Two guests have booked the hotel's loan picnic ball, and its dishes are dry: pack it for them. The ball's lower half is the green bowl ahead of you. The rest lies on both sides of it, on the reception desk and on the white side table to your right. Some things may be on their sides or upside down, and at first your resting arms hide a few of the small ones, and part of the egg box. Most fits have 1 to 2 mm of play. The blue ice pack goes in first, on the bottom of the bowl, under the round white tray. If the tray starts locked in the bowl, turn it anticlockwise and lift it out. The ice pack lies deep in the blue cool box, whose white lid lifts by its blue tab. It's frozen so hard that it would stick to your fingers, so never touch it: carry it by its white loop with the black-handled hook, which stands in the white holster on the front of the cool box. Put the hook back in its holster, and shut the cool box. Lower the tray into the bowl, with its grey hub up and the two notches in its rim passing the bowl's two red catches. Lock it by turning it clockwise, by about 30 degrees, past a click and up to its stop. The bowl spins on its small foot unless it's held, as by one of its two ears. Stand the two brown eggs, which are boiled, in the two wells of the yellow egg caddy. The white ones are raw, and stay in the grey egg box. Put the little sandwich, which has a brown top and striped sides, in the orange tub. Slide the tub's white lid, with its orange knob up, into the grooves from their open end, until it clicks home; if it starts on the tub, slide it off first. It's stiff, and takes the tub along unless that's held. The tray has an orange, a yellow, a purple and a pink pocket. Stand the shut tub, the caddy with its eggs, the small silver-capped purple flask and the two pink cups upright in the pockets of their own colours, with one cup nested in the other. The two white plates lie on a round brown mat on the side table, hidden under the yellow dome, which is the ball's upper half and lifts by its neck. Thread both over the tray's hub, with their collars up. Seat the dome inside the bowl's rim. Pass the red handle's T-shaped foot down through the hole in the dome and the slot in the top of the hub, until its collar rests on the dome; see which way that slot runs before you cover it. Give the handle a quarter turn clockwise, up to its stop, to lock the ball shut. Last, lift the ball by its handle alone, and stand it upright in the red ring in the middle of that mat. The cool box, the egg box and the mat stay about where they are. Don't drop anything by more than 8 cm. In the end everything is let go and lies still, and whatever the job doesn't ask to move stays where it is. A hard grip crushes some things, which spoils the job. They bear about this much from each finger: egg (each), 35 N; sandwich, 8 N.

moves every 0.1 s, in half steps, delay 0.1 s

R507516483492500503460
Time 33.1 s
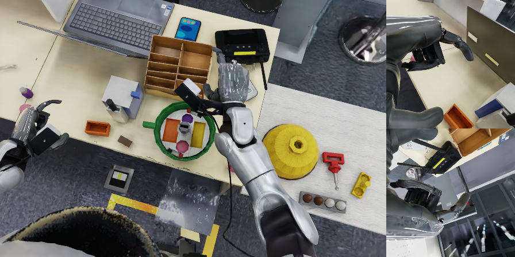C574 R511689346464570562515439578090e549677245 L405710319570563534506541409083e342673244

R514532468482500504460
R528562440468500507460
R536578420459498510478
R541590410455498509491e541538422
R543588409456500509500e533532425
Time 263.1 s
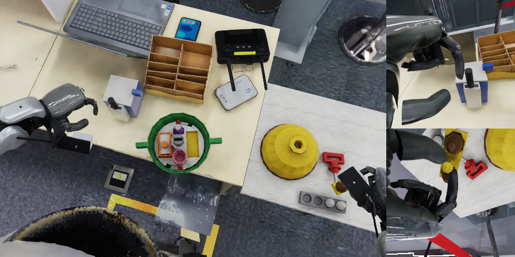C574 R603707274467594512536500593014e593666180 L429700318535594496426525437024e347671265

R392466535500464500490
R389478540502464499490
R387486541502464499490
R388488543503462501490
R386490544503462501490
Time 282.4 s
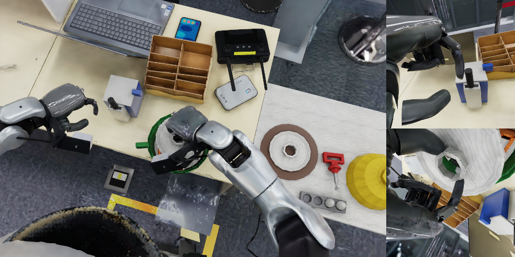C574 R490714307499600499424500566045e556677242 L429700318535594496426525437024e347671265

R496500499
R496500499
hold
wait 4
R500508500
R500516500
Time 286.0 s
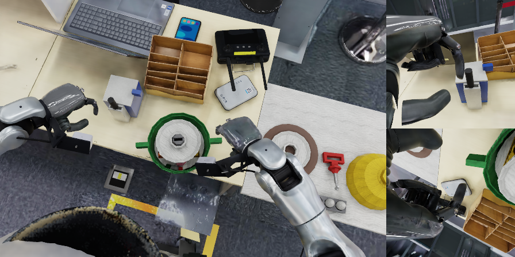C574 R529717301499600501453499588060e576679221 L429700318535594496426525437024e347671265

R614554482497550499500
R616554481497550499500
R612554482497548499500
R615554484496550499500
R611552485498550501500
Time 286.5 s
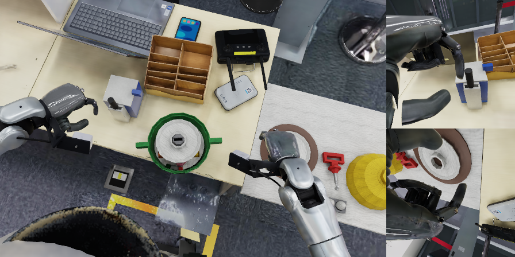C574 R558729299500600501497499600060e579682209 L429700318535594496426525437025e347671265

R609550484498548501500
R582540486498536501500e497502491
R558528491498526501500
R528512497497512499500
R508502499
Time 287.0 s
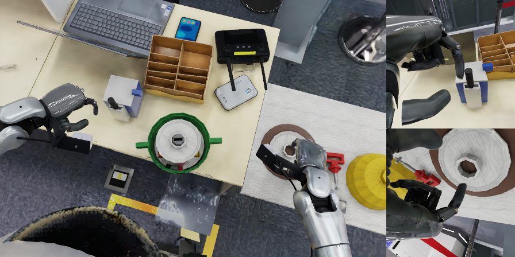C574 R576737296500600500524500597060e578683206 L429700318535594496426525437025e347671265

hold
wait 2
R503508514
R505518528
R505522534
R504520535
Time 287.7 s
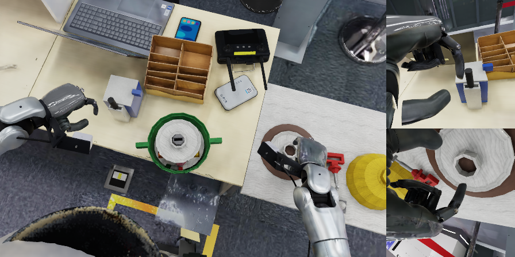C574 R578740299500600499525501597061e577683209 L429700318535594496426525437025e347671265

R502522525
R501522515
R500524506
R499526503
R498516501
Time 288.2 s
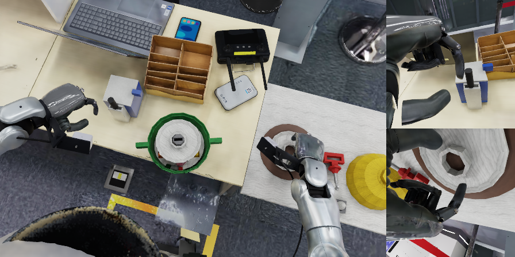C574 R578746303500600500525500597061e573683216 L429700318535594496426525437025e347671265

R498506501
hold
hold
hold
R498500501501498502460
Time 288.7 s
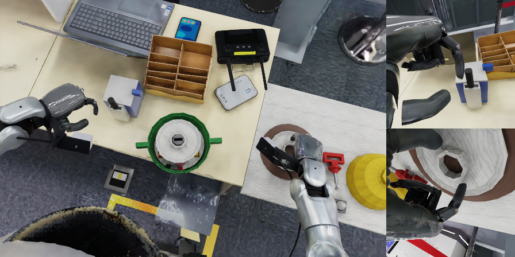C574 R578747303500600500525500597061e572684217 L429700318535594496426525437025e347671265

R500500500501498502460
R502500499500500500460
R500500500500500500460
R500500500500500500460
hold
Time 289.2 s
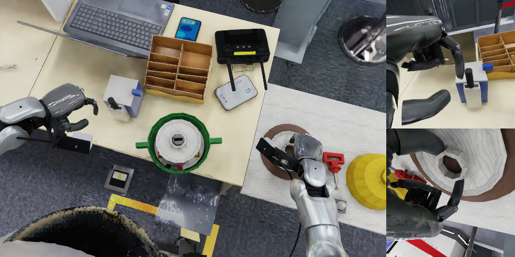C574 R578748303500600500524500597044e573683216 L429700318535594496426525437025e347671265

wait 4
R500482500
R500464500
R489458499503494501490
R478460499506488504490
R449454499510476509490
R426446500511466513490
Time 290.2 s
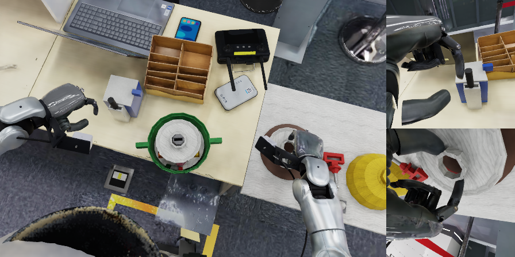C574 R572737304496600504515497599044e576682213 L429700318535594496426525437025e347671265

R411440499512458517490
R407434500515454518490
R405432501515454518490
R405430505517454518490
R401434507515456512490
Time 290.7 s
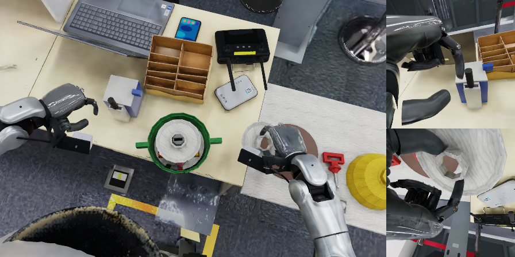C574 R550722304478597510479486597044e579681213 L429700318535594496426525437025e347671265

R394440507511458509490
R384454508506462500490
R381466510504464492490
R375476511501468485490
R373482512500472477490
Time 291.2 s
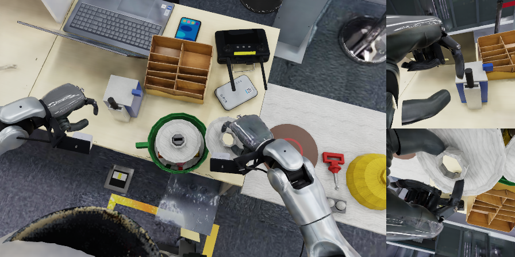C574 R519712305477597504445484582044e573680225 L429700318535594496426525437025e347671265

R372484510500474477490
R374484510498474477490
R398490510500478481490
R419490509502482487490
R451510504499490492490
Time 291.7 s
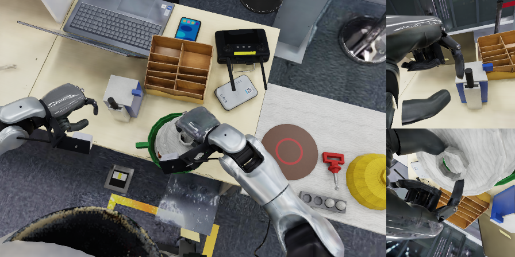C574 R494711306495600500428497570044e560678239 L429700318535594496426525437025e347671265

R470522504501494496490
R488518502
R496504499
hold
hold
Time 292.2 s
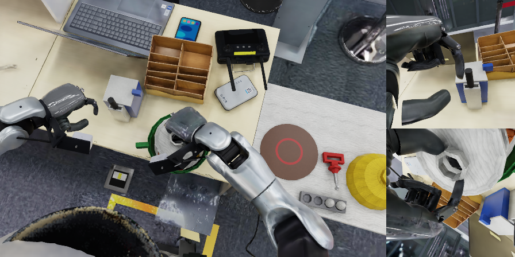C574 R489714307498600500426499567044e555678242 L429700318535594496426525437025e347671265

R501508502
R501516502
R500522500
R497520499
R497512499
R499504498
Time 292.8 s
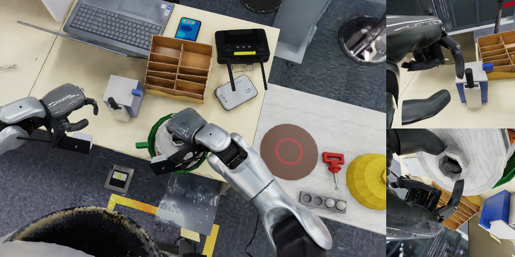C574 R489718307499600500426499567044e555678242 L429700318535594496426525437025e347671265

hold
hold
R499500498500502500518
R499500498500502500518
R500498500500500500515
R501496502500500500505
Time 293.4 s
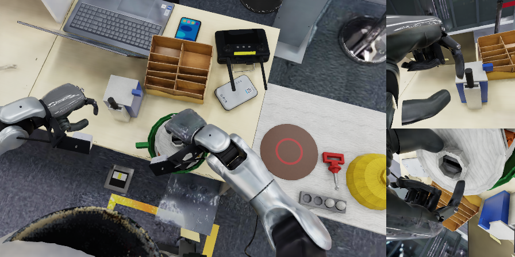C574 R489718307498600500426499567053e555678242 L429700318535594496426525437025e347671265

R501480502
R501462502
R513462500502504499500
R524470496500506500500
R547486490500512500524
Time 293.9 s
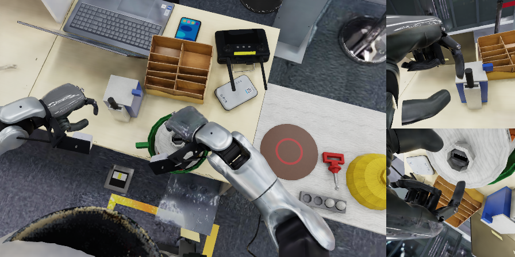C574 R491711306499600500427499568053e559678240 L429700318535594496426525437025e347671265

R564498484500518500524
R595508474500524500513
R616510468500528500500
R628512466497532499500
R625512465497532499500
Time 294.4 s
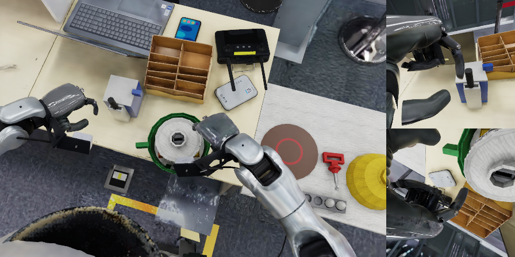C574 R511711302498600501441498581074e570680229 L429700318535594496426525437025e347671265

R625512465497530499500
R625512463497530497500
R625510465499530496500
R623508464499530498500
R625510463497532499500
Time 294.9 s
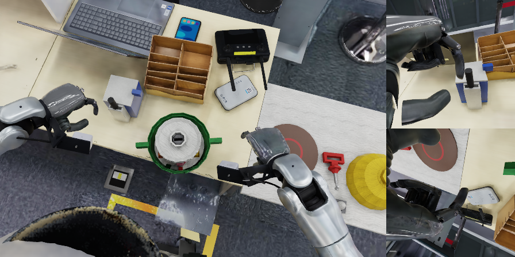C574 R545712294498600502467498594074e585676209 L429700318535594496426525437025e347671265

R625510463497532499500
R623510464497530499500e544458443
R623510464497530497500e539456448
R627508464496530495500
R625510463497532499500
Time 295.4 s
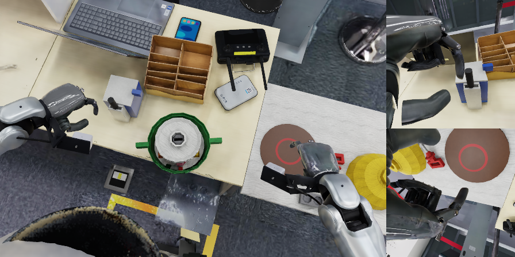C574 R573713287499600502491498600074e594668196 L429700318535594496426525437025e347671265

R623510464497532499500
R620510463497530499500
R621508465497530499500
R623508464497530499500
R621506465497530499500
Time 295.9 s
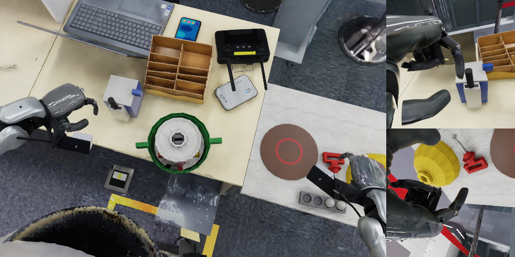C574 R607714278499600501521499598074e599660188 L429700318535594496426525437025e347671265

R622506466497530499500
R620506467499530498500
R619504470499530498500
R590502479500524500500
R564498489502518499500
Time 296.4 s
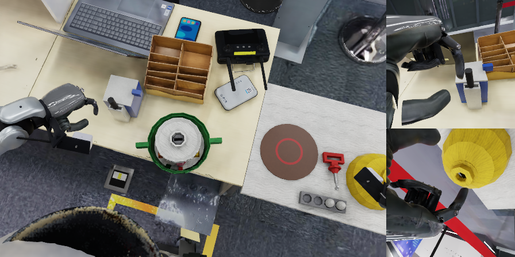C574 R636716270501600500545500589074e600658188 L429700318535594496426525437025e347671265

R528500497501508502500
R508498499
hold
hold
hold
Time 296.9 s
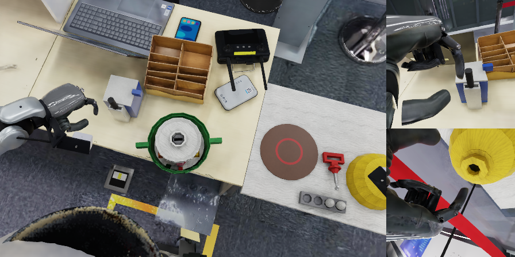C574 R640716269500600500548500588074e600659191 L429700318535594496426525437025e347671265

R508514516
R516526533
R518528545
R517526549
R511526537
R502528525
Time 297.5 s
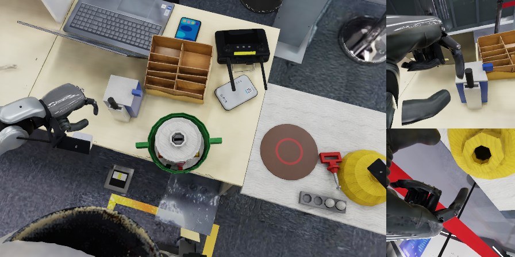C574 R644723276500600499548501588074e598663201 L429700318535594496426525437025e347671265

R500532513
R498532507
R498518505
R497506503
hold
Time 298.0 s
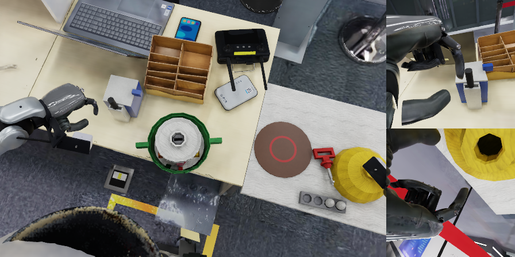C574 R645729278500600500548500588074e596665208 L429700318535594496426525437025e347671265

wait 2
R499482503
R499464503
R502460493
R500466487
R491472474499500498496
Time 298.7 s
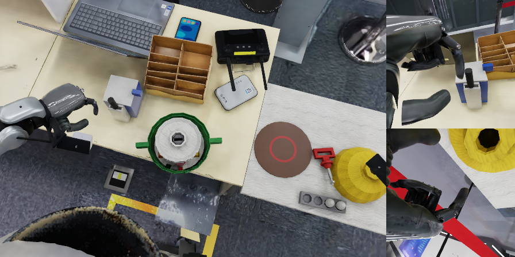C574 R644722278499600501548500588074e598663202 L429700318535594496426525437025e347671265

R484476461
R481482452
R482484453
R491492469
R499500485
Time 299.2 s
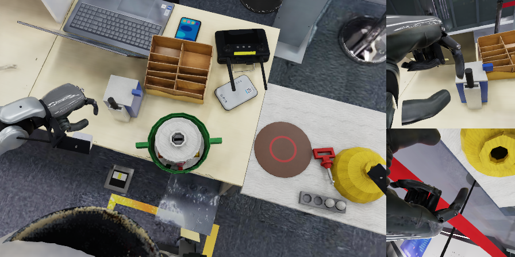C574 R640716270500600501548499588074e600659191 L429700318535594496426525437025e347671265

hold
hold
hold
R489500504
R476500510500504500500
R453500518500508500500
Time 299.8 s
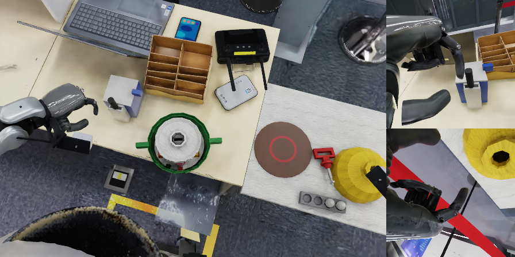C574 R638716270501600501549499587074e600659189 L429700318535594496426525437025e347671265

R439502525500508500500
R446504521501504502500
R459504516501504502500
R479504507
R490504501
